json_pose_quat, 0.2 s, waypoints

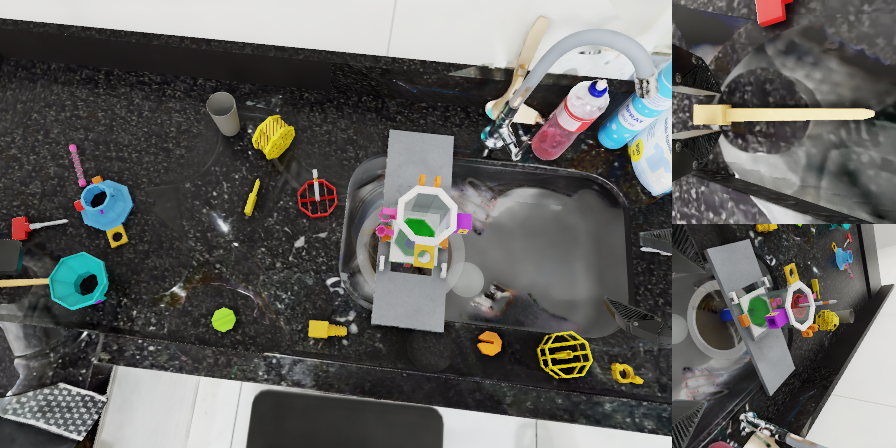R 360 -310 211, 41 71 -57, 87 -49 1, 102. L 258 698 24, -4 26 -96, -99 -15 -1, 33. Camera 160 48 884, 31 4 -95, 12 -99 0
{"right": {"position": [0.360, -0.310, 0.211], "rotation": [0.231, -0.765, -0.447, -0.402], "gripper": 0.102}, "left": {"position": [0.258, 0.698, 0.024], "rotation": [0.089, -0.753, 0.645, 0.100], "gripper": 0.033}}

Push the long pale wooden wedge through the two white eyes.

{"right": {"rotation": [0.231, -0.765, -0.446, -0.403], "gripper": 0.103}, "left": {"position": [0.257, 0.697, 0.023], "rotation": [0.085, -0.752, 0.645, 0.104], "gripper": 0.004}}
